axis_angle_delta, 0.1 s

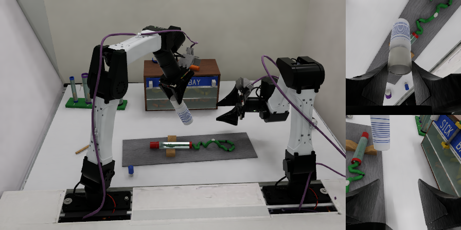R 346 -116 104, 14 99 -3, 96 -13 26, 69. L 307 49 185, 13 -40 -91, -78 -61 16, 39. Camera -765 120 822, 83 -5 -55, -5 -100 0

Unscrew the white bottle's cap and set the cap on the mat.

right position: -0.9 0.6 -0.5; rotation: 0.02 -0.03 1.00 3.2; gripper: 7.0
left position: 2.6 -3.8 -2.0; rotation: -0.93 -0.33 0.16 7.7; gripper: 0.0
